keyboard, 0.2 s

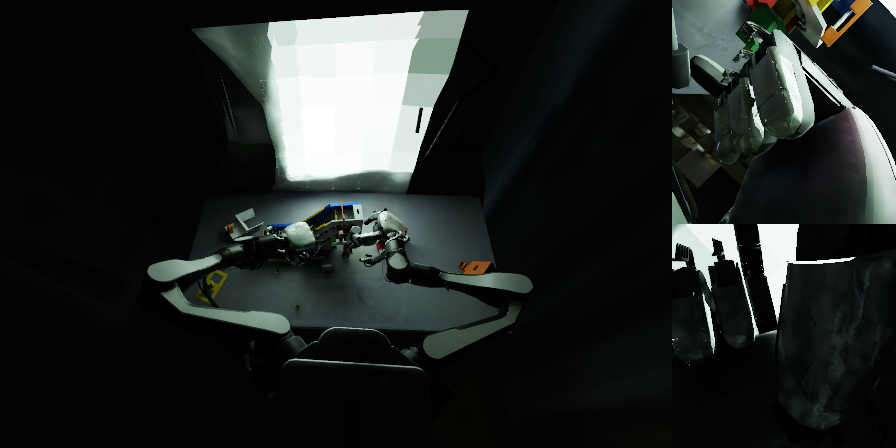R 104 973 597, -80 41 44, -51 -8 -86, 54, tips 28 110 75, 30 31 81, 27 73 8, 43 70 -3, 56 69 -17. L -76 1052 537, 37 88 -29, 81 -16 56, 14, tips 28 -89 77, 28 -48 79, 22 -72 16, 38 -71 6, 54 -70 -5. Camera 1221, 1 84 54, 100 -2 0

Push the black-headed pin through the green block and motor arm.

R> x4 L> d19 s4 i4 e6 l4 x14
